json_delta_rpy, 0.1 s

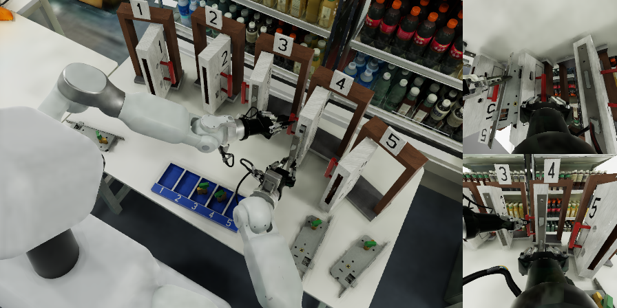R 600 -205 120, 91 1 -41, 1 -100 0, 20. L 703 -148 166, 77 -57 -29, 59 80 0, 17. Camera -13 -343 1179, 44 25 -86, 50 -87 0

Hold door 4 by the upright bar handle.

{"right": {"position": {"x": 2.4, "y": -0.1, "z": -0.2}, "rotation": {"roll": 0.0, "pitch": 0.8, "yaw": 0.1}, "grip": 0.00}, "left": {"grip": 0.12}}
